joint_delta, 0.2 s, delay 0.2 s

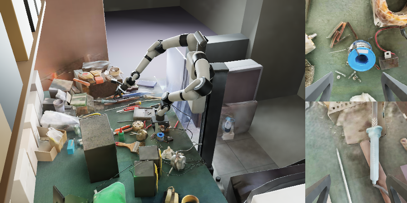R joints -66 31 -95 -65 118 -4 17, 575 -194 91, 70 6 -71, -9 -98 -18, 74. L joints -63 74 -92 -128 4 45 -39, 279 234 89, 1 0 -100, -100 -5 -1, 65. Camera 461 1584 1244, -8 -82 -56, -99 10 0

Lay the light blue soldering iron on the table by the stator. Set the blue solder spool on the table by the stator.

R577412588714486549400474 L557462501546497493543501
